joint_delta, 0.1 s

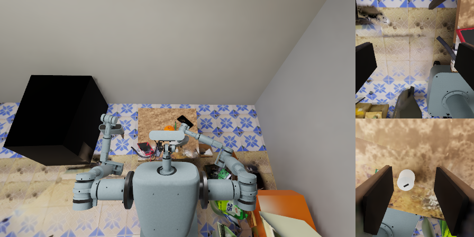R joints -12 89 -158 83 -153 90 48, 427 -67 62, 9 4 -100, 33 -94 0, 44. L joints -156 -88 101 -114 -7 132 -17, 455 419 203, 2 0 -100, 4 -100 0, 88. Camera -134 -33 1491, 51 -2 -86, 0 -100 2

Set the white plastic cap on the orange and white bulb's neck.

R487505480523480513518499 L497501498501499501501500
